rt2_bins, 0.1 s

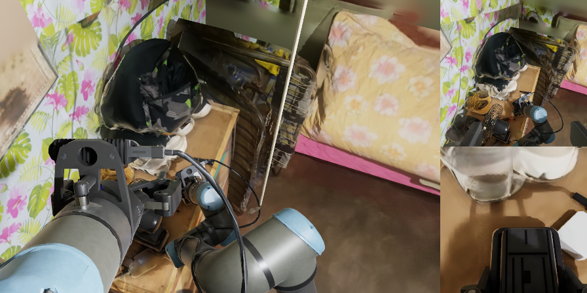R 574 134 25, 44 39 -81, 65 -76 0, 69. L 217 79 814, 70 13 -70, 18 -98 0, 87. Camera -9 -90 1313, 51 9 -85, 18 -98 0

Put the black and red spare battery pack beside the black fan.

0 127 127 131 128 128 128 103 128 128 128 128 128 128 1
